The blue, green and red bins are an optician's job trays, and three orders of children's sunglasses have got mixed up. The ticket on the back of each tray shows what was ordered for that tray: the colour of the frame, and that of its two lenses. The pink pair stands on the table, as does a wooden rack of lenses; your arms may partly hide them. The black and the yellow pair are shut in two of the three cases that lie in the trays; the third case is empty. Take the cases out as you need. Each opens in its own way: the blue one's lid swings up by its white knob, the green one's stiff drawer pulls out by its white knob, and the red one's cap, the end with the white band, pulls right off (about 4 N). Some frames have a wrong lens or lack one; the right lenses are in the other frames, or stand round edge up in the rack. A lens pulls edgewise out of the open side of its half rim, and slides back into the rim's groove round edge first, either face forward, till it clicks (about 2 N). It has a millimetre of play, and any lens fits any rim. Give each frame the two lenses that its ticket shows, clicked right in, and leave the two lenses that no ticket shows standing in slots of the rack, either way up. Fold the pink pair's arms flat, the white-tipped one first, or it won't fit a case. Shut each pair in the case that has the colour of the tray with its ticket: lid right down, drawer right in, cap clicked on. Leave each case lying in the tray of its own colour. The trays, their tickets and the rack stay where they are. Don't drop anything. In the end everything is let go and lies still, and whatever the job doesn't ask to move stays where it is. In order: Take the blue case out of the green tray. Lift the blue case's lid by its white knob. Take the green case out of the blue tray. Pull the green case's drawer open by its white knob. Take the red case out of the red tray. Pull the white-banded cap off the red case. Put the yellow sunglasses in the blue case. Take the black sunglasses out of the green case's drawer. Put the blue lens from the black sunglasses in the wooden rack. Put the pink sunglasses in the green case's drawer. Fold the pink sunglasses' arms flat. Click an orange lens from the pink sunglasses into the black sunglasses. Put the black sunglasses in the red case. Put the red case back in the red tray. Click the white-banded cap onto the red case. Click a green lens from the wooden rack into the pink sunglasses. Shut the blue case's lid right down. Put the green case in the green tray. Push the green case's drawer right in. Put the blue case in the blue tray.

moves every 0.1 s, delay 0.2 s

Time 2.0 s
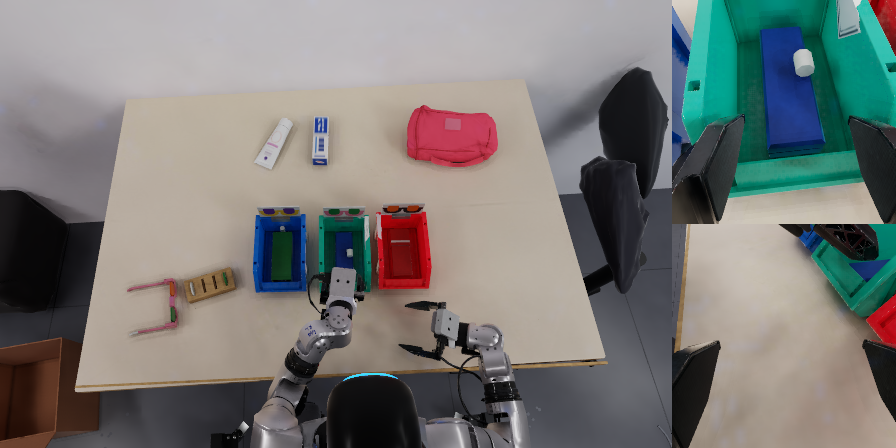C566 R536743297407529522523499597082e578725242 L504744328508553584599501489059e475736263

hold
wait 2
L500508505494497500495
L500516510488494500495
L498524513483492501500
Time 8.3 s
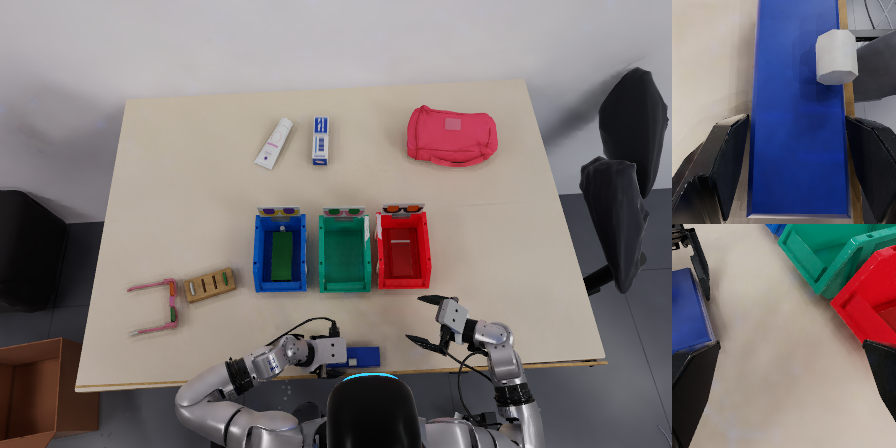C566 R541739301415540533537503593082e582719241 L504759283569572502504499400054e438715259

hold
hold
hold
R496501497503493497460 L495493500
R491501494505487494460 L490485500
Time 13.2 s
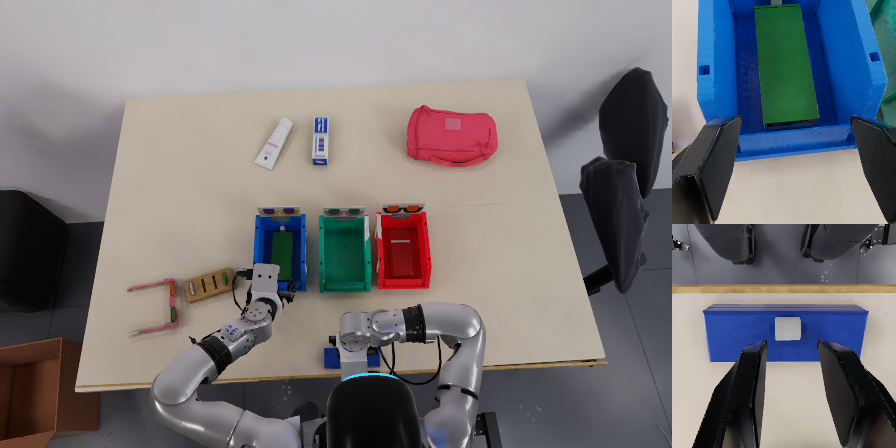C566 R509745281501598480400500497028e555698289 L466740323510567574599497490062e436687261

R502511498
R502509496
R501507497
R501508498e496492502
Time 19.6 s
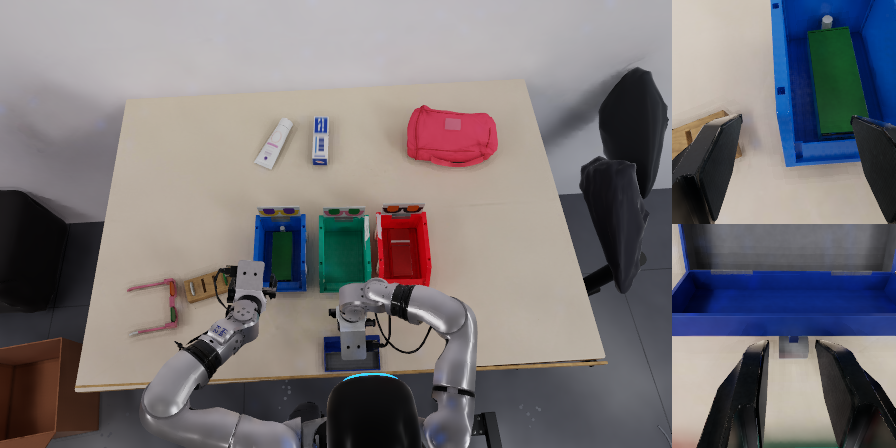C566 R509752296500598480400500497026e548691290 L454732324496563577599512496062e434682256

L459486487500491512500e495494480
L461488485500491510500e495497479
L463489483500490508500e495501478
L467491482500491505500e495506478
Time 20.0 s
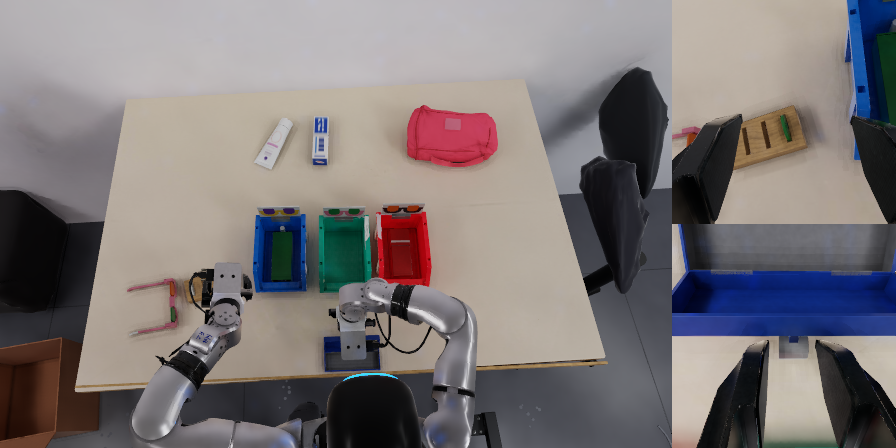C566 R509752296500598480400500497026e548691290 L438725320477560577596526509062e432680248

L471497481500491503500e494512479
L475510477496491500500e494518480
L481525475492492498500e495522485
L490528479492494496500e496524488
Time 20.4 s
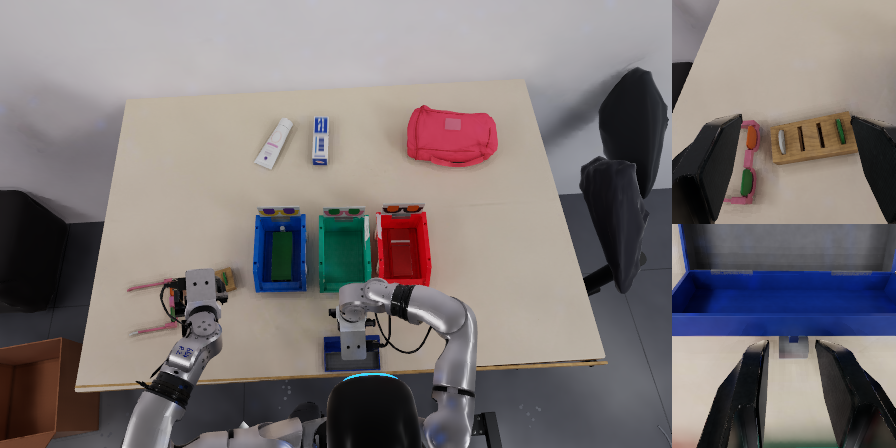C566 R509752296500598480400500497026e548691290 L428718315466554577594528522062e431682241

L499527485494497495500e497527493
L509529489494501494500e498528497
L517529494494504493500e500529501
L525528499494507493500e501529507
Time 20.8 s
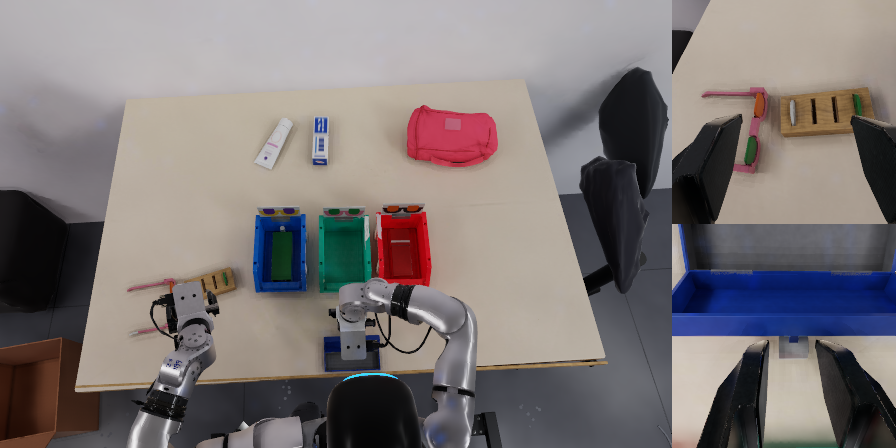C566 R509752296500598480400500497026e548691290 L425726309466560572594519529062e429693236

L532526503495509493500e503528511
L537524505495511494500e504526515
L541519508496513495500e505524518
L544515509497515497500e507521520
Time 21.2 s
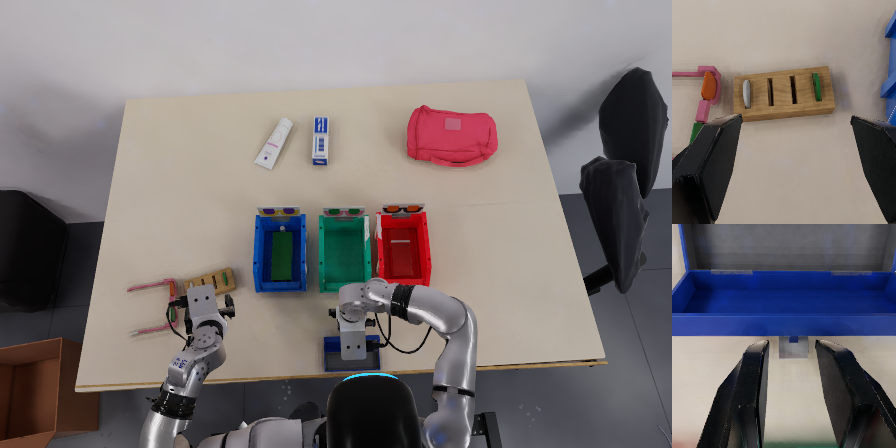C566 R509752296500598480400500497026e548691290 L434733311478564574597508522062e430703238

L544512508497516498500e507518521
L544509507498516499500e508515520
L541505506499515500500e508512520
L537503504500514501500e507509518
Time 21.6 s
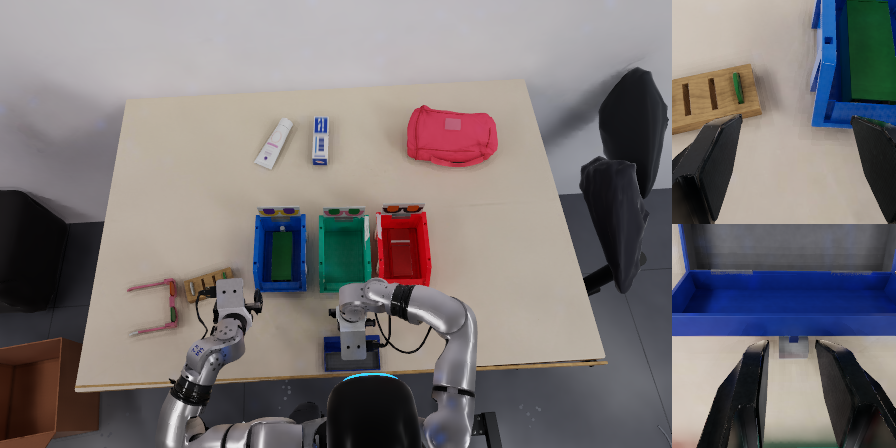C566 R509752296500598480400500497026e548691290 L452737316499566575600499503062e433712246

L532502503500513502500e507506516
L526501502500511503500e505504514
L519500500500509503500e504502510
L512500499500506503500e502500506
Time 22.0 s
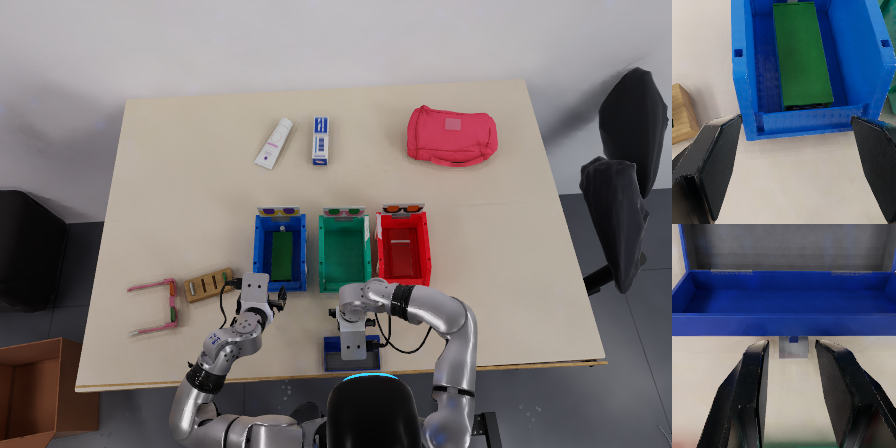C566 R509752296500598480400500497026e548691290 L463737319510565575599497489062e436716252

L505500499500503503500e500499502
L502500499
hold
L501499499
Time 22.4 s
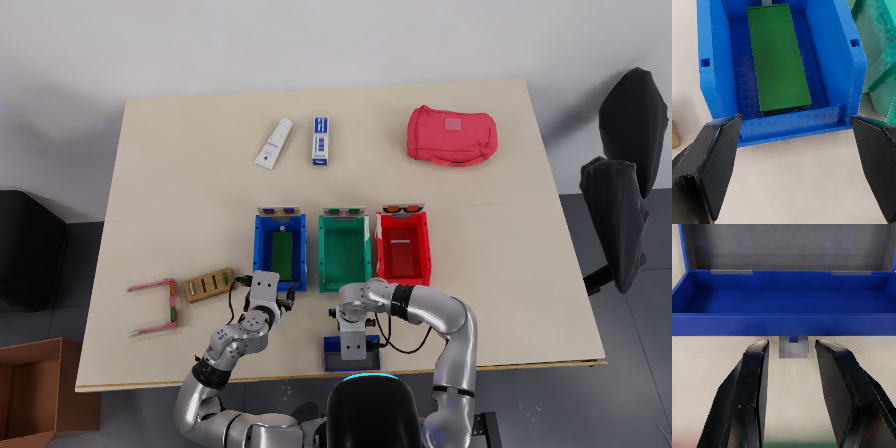C566 R509752296500598480400500497026e548691290 L467738319513565575599499484062e437717255

L501499499
L501499499
hold
hold
hold
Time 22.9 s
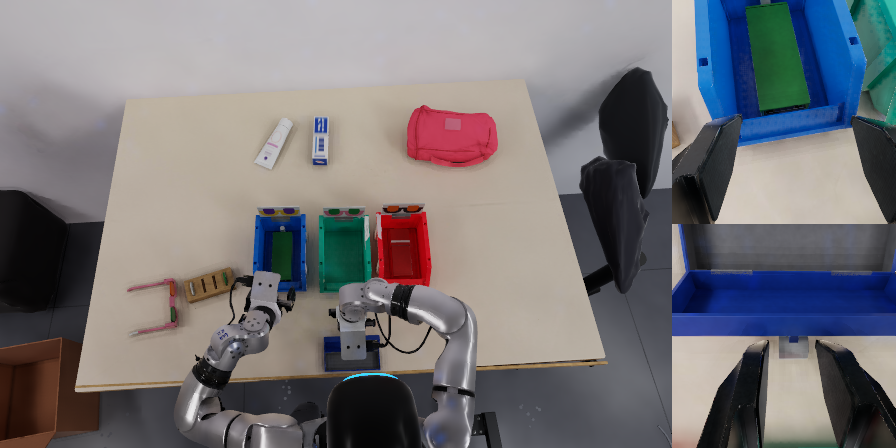C566 R509752296500598480400500497026e548691290 L467737319513565575599499483062e437717255

hold
hold
R500486503 L500507512499494500500
R500471505 L500513523498487500500
R499475504 L499518526498484500500
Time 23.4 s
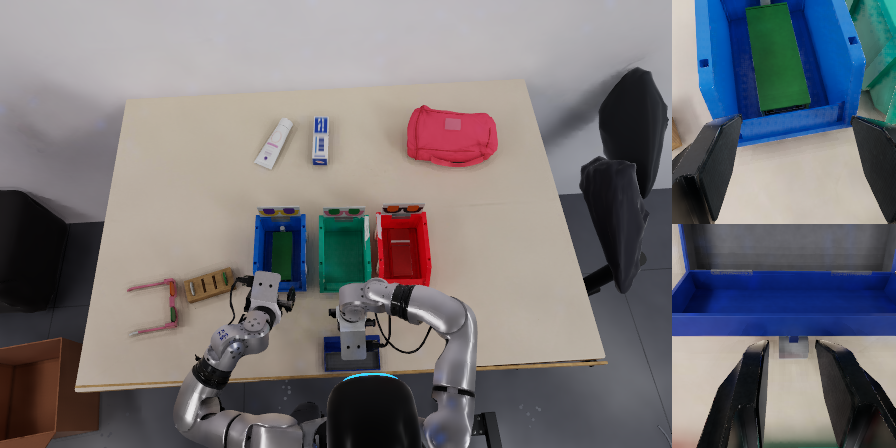C566 R509751296501598480400500497026e548690290 L467737319512565575599500484062e437717256

R499489500 L497519522497485501500
R499498499 L496513513498491501500
Re499495500 L497506506499496501500
L499502501
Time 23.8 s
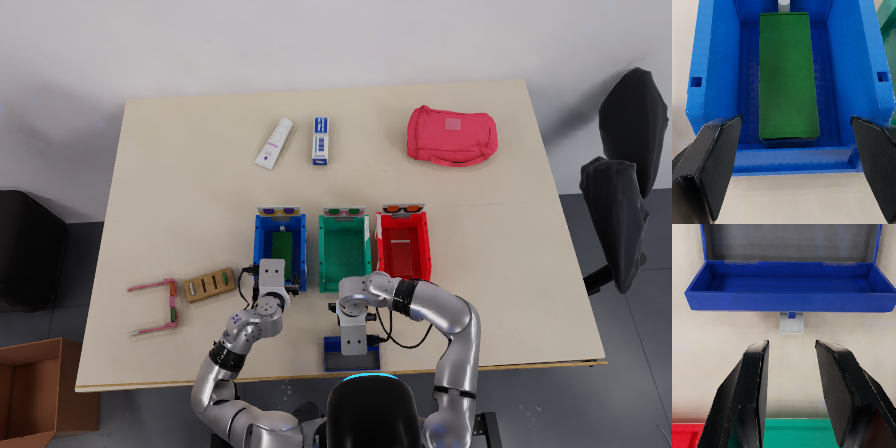C566 R509745298501598480400500497026e549687290 L467742328500567574600500500062e442720262

hold
hold
hold
hold
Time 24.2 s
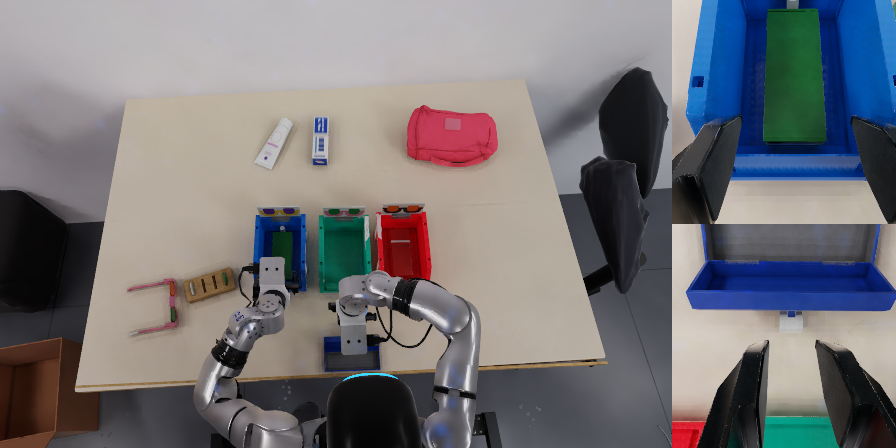C566 R509744298501598480400500497026e548686290 L467743328498567574600501501062e443721263

hold
hold
hold
hold
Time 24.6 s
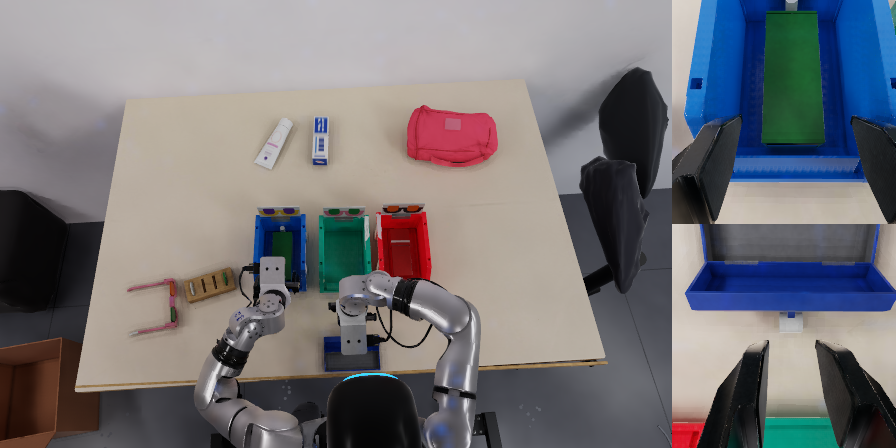C566 R509744298501598480400500497026e548686290 L467743328498567574600501501062e443721263

L499509506497500499495
L499517512494499499495
L498524514491499500500
L498526512490500501500
L497519507493500501500
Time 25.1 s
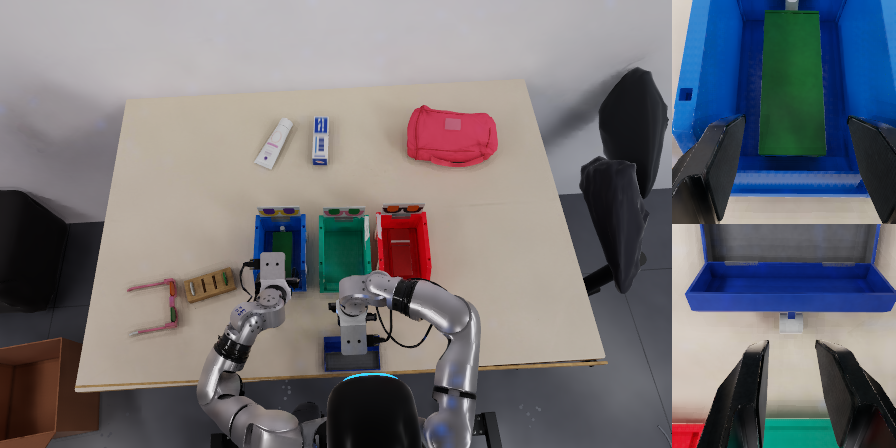C566 R509745298501598480400500497026e548686290 L467746331499569572600500502058e444721265

L498516506495500501500
L499513507
L500512508498500500500
L499508506
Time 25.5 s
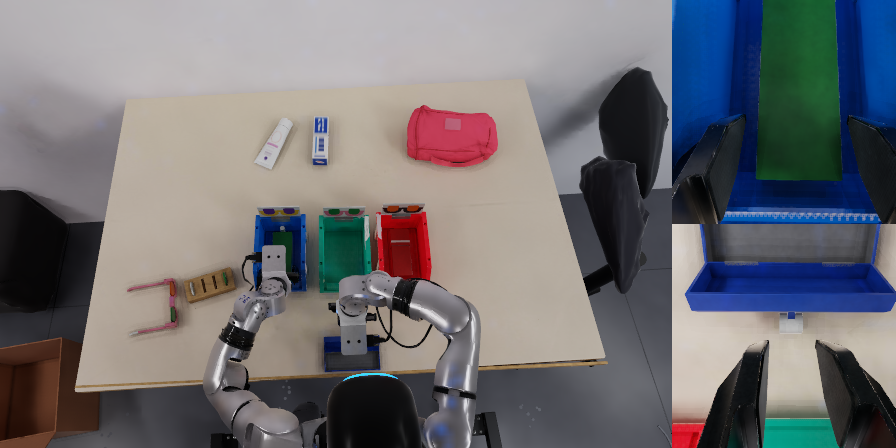C566 R509745298501598480400500497026e548686290 L466752334498575566600500502058e447720269

L500506505
L500505505
L501506506
L500506506
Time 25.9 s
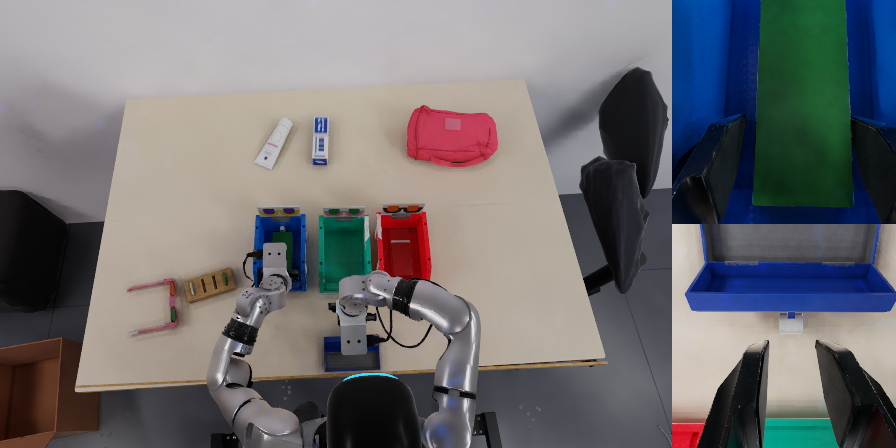C566 R509744298501598480400500497026e548686290 L466756337498576565600500503058e449720271

L500506506
L500503505
L501501503500501500460
L501499501500501500460
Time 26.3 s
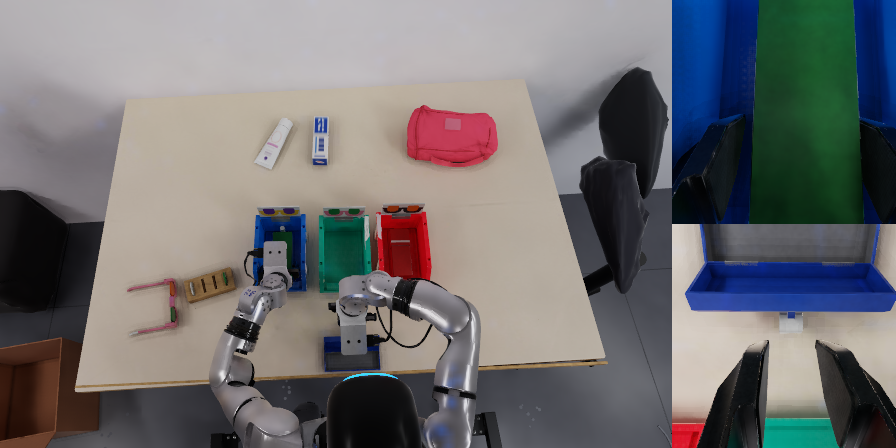C566 R509744298501598480400500497026e548686290 L466758339498576565600501503058e449720272

L501500500500501500460
L501499500500500500460
L501499500500500500460
hold
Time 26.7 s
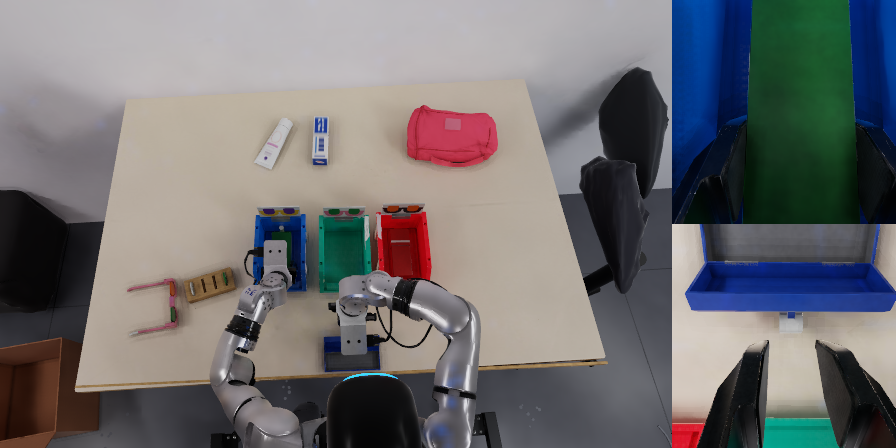C566 R509744298501598480400500497026e549686290 L466758339498576565600500502047e450720272

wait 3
R501498500498507502508 L500492499
R502496501496513504508 L500484498
R503493500493522507500 L500479497
R503491499491526509500 L499478497
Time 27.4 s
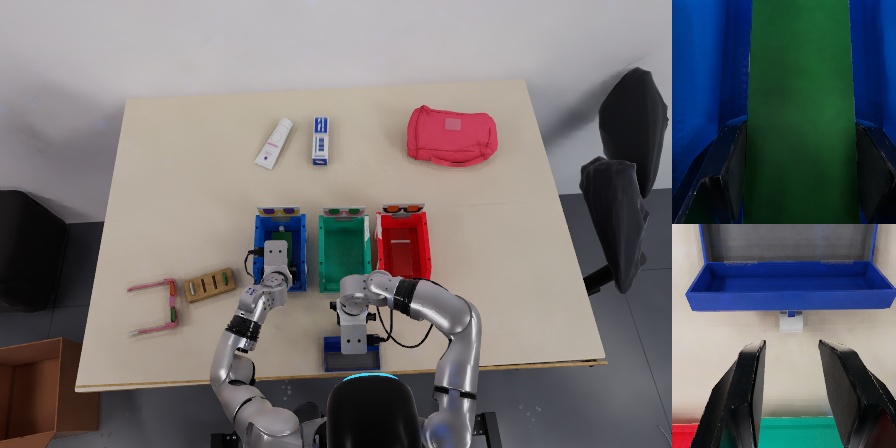C566 R509744298499598479400499502032e550686290 L466757338498577564600501502047e450719272

R503490498490529510500 L500469498
R502490498489530510500 L500458499
R502491498489530510500 L499464496501505499490
R502491499489530510500 L500478490500510499490
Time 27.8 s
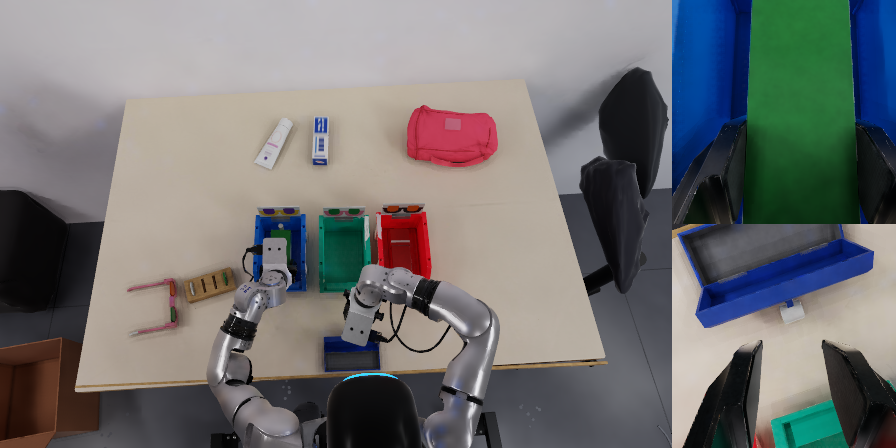C566 R511741299482595473406492534034e557685288 L466749337497576565600501502047e448718272

R502490499489530510500 L500484484500515499490
R502490499489530510500 L503484481500520498490
R502490498489530510500 L506486477500524499490
R502490499489530510500 L511488476500527499490
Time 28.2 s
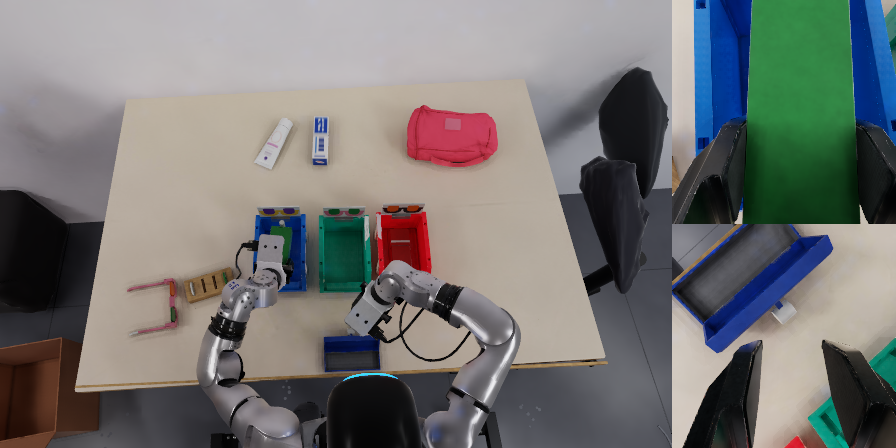C566 R513737299458587474431488572034e566684283 L466739333509576564599501485047e444712271

R502490499489530510500 L514492474500530500490
R503490499489529510500 L516493473501532500490
R503490499489529510500 L517495473501532501490
R503490499489529510500 L519497473501533500490
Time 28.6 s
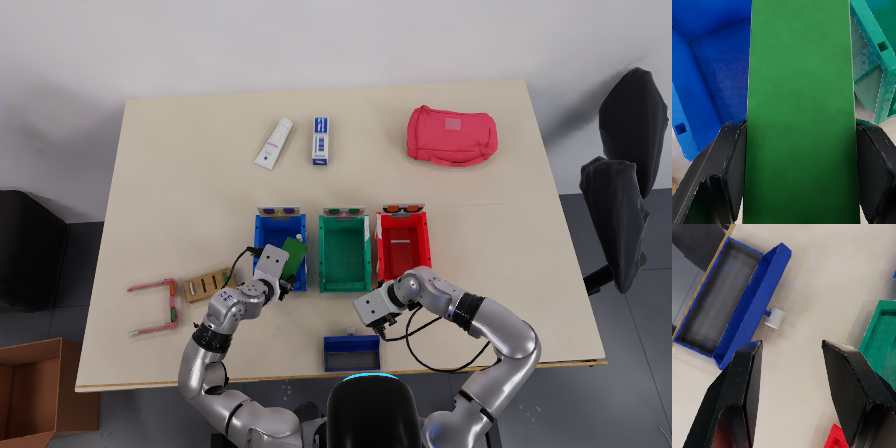C566 R515733300440578484464492593034e573683278 L472735324533576556587499450047e438707267

R502493498491523508500 L520500473501533500490
R501495498493517506500 L519502474501533500490
R499498498496508503500 L519506473501534500490
R500500498498503501500 L518509473501534500490
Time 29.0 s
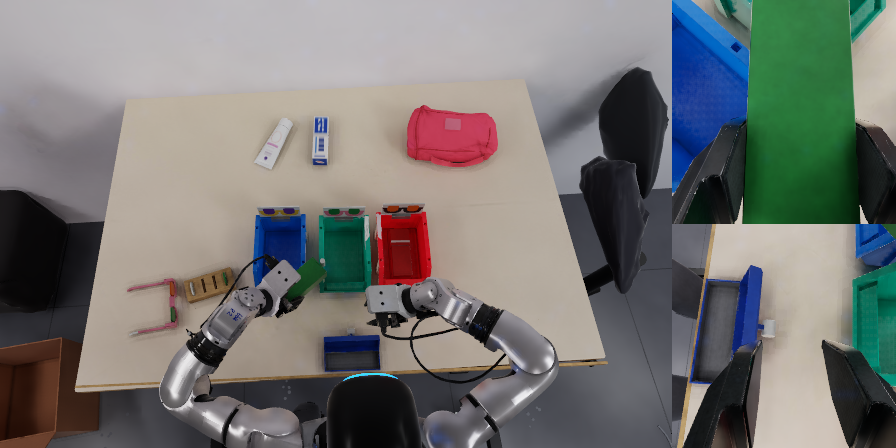C566 R516730300430571495492499600034e577682273 L478735315551576540563499423047e434702263

R500501498e502506499 L518509473501534500490
R500501498 L517510473501534500490
L512508480501527500490
L509506485501519500490
